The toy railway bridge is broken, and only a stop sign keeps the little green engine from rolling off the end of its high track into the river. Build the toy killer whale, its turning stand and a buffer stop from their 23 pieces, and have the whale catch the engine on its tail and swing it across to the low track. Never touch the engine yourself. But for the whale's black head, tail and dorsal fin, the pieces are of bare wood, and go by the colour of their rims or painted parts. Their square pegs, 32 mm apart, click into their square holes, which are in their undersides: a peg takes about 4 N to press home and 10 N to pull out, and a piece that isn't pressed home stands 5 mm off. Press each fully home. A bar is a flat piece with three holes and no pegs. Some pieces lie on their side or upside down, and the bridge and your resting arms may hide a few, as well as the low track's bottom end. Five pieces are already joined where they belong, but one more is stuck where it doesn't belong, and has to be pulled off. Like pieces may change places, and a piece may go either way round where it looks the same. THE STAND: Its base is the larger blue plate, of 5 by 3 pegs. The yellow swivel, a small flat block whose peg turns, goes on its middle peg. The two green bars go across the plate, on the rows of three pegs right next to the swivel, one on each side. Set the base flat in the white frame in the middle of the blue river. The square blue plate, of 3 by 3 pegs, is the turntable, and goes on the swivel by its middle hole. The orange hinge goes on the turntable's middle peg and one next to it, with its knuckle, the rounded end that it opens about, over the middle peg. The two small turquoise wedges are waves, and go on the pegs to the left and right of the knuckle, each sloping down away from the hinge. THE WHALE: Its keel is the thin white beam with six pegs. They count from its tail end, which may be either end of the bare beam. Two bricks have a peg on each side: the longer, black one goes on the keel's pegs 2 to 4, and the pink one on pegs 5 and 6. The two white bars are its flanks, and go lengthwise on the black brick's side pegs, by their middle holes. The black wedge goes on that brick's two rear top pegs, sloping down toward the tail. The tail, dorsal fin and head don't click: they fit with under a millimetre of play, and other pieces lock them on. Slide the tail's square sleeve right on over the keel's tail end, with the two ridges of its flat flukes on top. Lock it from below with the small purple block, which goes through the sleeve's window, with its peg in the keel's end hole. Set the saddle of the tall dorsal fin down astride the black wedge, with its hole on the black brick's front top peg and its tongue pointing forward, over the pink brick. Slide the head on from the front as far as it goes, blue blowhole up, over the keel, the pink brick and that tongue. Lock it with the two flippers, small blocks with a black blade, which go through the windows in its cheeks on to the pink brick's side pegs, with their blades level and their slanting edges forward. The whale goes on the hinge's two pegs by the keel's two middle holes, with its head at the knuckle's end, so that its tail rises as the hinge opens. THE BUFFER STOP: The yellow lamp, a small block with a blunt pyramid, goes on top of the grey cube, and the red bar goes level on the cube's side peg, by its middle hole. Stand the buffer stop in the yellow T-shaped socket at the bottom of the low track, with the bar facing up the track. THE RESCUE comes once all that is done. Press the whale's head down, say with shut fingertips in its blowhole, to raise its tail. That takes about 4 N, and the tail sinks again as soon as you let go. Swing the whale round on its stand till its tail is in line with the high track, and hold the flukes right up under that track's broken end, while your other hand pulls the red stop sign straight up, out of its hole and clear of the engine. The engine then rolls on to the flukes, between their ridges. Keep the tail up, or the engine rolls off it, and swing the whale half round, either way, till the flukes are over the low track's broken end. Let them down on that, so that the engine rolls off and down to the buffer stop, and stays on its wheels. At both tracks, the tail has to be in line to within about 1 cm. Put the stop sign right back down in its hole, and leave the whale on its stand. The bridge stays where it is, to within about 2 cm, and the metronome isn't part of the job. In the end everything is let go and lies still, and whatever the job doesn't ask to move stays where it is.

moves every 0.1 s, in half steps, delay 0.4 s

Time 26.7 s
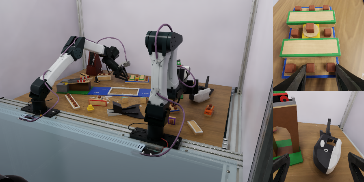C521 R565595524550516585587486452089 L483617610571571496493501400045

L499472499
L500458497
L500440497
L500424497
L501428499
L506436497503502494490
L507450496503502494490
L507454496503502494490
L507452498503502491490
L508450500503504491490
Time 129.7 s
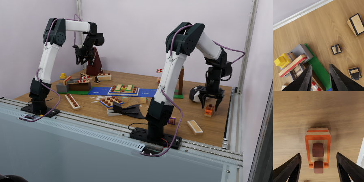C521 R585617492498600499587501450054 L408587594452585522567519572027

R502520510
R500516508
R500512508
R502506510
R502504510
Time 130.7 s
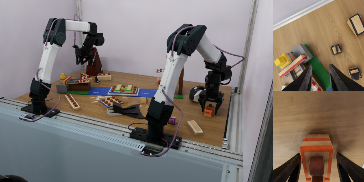C521 R586621493499600499587501450054 L408587595451585522567520572027

hold
hold
hold
hold
R499500499501502501464
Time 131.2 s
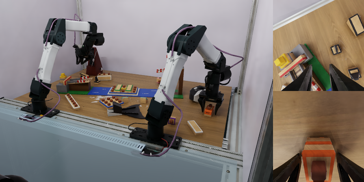C521 R586622494500600500587500452054 L408587595452585522567519572027

R499498499501502501464
R499500499500502500477
R500498500500502500488
R500498500500502500488
R500498500500500500488
R500480500
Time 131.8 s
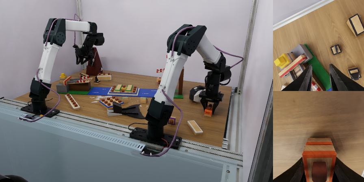C521 R586622494500600500588500452031 L408587595452585522567519572027

R500462500
R489436500
R482412504501498499490
R451400516504482496490
R423398525506468494490
R387410530506446494490
R362432524501432499490
R350452513497420500490
R354458512496412501490
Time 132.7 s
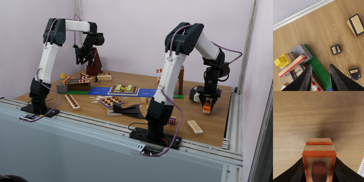C521 R581615494498600499589501455031 L408587595452585522567519572027

R366462512497408500490
R374462511499408499490
R378468510499406499490
R383470509499406499490
R387476507499406499490
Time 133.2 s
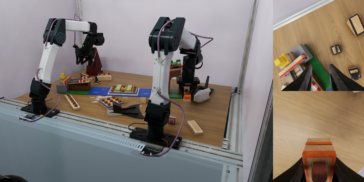C521 R556605501500600500600500499031 L408587595452585522567519572027

R390478507500406497490
R390482507500406497490
R391482508500404497490
R393484513501404499490
R394484517503406497490
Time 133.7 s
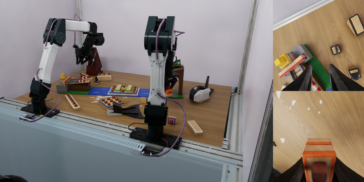C521 R532601506500600500583500556031 L408587595452585522567519572027

R391488525503406497490
R386492531503406497490
R383496534503406497490
R383498534504408499490
R382500535506414500490
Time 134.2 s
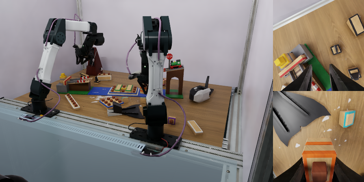C521 R509601508500600500536500593031 L408587595452585522567519572027

R380500537506418500490
R379504538506426500490
R379506538507432501490
R397516534507448501490
R416524529507460501490
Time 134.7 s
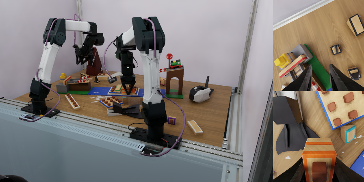C521 R485603511501600498480502598031 L408587595452585522567519572027

R447530526506476500490
R466532523506486503490
R482516521506494503490
R487502519509496503490
R493496513506496500490
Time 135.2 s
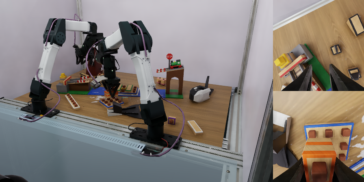C521 R465609515501600498446503584031 L408587595452585522567519572027

R497496509
R497496506
R497496506
R497496506
R496496504
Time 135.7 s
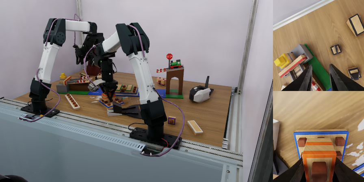C521 R462613517500600499443501582031 L408587595452585522567519572027

R496496504
R496494504
R497494506
R500496503
hold
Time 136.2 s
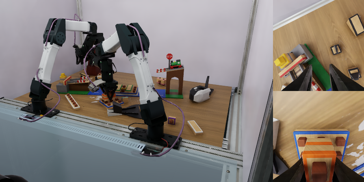C521 R462613517501600500442501582031 L408587595452585522567519572027

hold
hold
R501504499
R503508500
R501510501
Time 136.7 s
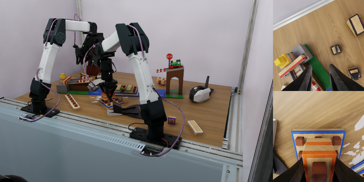C521 R462612518501600501442500581031 L408587595452585522567519572027

R503514500501502501490
R503516503
R503516503
R507516498
R510516496
R510516493
R508514494
R508512494
R507510496
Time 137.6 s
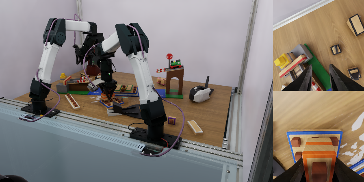C521 R461613519500600503442498581031 L408587595452585522567519572027

R506506497
hold
hold
hold
R500496503
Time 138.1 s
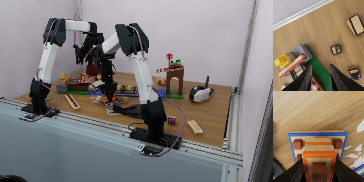C521 R462615518500600502442499581031 L408587595452585522567519572027

R501496501
R500496500
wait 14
R500496503
R500496503
R500496503
R500496503
R500496503
R500496503
R500496503
R499496501
R499496501
R499496501
hold
R499496501
hold
hold
hold
hold
hold
hold
hold
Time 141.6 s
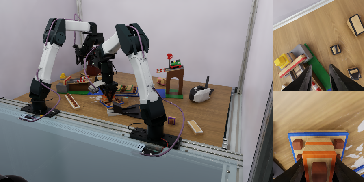C521 R462615518500600502442499582031 L408587595452585522567519572027

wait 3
R500506500
R501510499499500499490
R501514499497500497490
R504518496496500496490
R504518496494500497490
R504518496494500497490
R503518494494500497490
R501518496496500496490
R501518496496500496490
R503516497496500496490
R501516496
R501516496
R501512496
R503512497
R504512496
R504512496
R503512494
R503512494
R504512496
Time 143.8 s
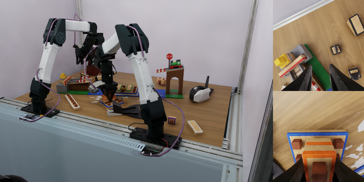C521 R462615519501600501442499582031 L408587595452585522567519572027

R504512496
R504512496
R504512496
R504512496
R504512496
R503512494
R504512496
R504512496
R506512494
R503512491
R504512490
R506512489
R507512487
R505512486
R507512484
R507512484
R507512487
R506512491
R506512491
R506512494
R506512494
R506512494
R504512493
R504512493
R504512493
R506512494
R506512494
R506512494
R504512493
R504512493
R504512493
R506512494
R506510494
R504504496
R504496496500500500490
R503488497
R503480500501500501490
R501482499
R500482500
R499482501
R500482500
R499482501
R500482500
R500482500
R499482501
R497482503
R496482504
R496484504
R496484507
R496486507
R497488506
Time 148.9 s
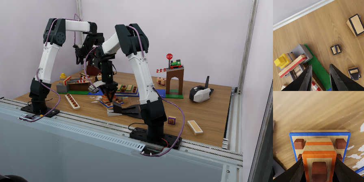C521 R462615518501600500442501582031 L408587595452585522567519572027

R497496503
hold
hold
hold
hold
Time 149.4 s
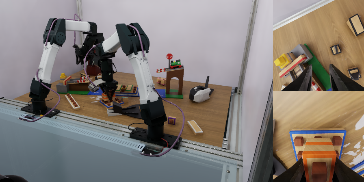C521 R462613519500600502442499582031 L408587595452585522567519572027

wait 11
R501506499
R499508499
R499510499
R500512497
R500514497499498499490
R500516497
R500516497
R500516497
R500516497
R500516497
R501516496
R501516496
R503512494
R504508493
R503504494
hold
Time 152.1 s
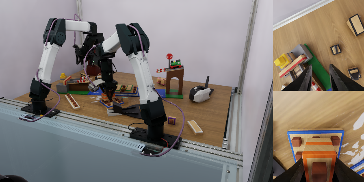C521 R462613519500600503442498582031 L408587595452585522567519572027

hold
hold
R501502499
R500506497
R500510497499500499490
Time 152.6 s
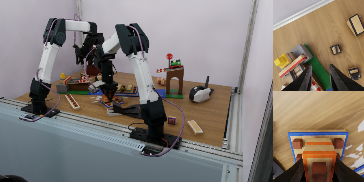C521 R462615518500600501442499581031 L408587595452585522567519572027

R501512499
R501512499
R501510499
R501508499
hold
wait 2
